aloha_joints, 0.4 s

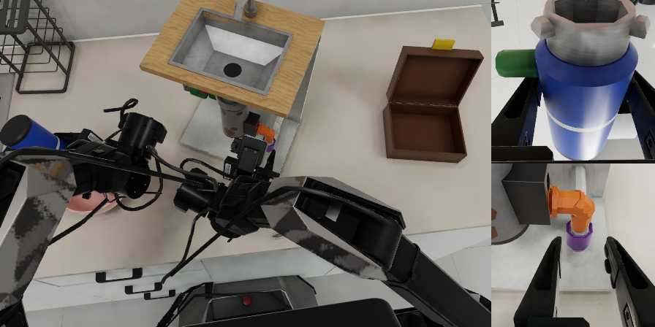R joints 56 145 -91 24 -68 74, 375 -57 94, 82 -46 -35, -49 -87 2, 33. L joints -28 122 -68 21 76 99, 384 315 185, 49 84 -23, -87 49 -7, 56. Camera 54 20 763, 41 -6 -91, -14 -99 0
[-0.492, 2.133, -1.179, 0.369, 1.332, 1.734, 0.54, 0.974, 2.539, -1.597, 0.414, -1.191, 1.297, 0.31]

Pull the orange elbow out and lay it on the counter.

[-0.492, 2.133, -1.179, 0.369, 1.332, 1.734, 0.43, 0.976, 2.551, -1.605, 0.409, -1.205, 1.311, 0.30]
